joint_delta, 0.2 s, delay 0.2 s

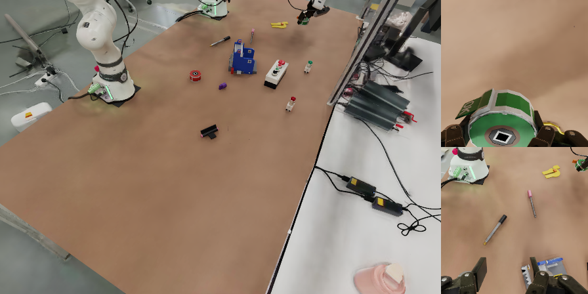R joints 29 -12 23 -130 46 139 -79, 296 -11 350, -4 60 -80, 98 18 8, 59. L joints -35 52 51 -93 -26 111 49, 600 649 64, -30 16 -94, -44 -90 -1, 70. Camera 859 -1163 863, -24 55 -80, 88 47 6

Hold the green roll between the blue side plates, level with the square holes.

R500500500500500500500499 L504480489488517504488460
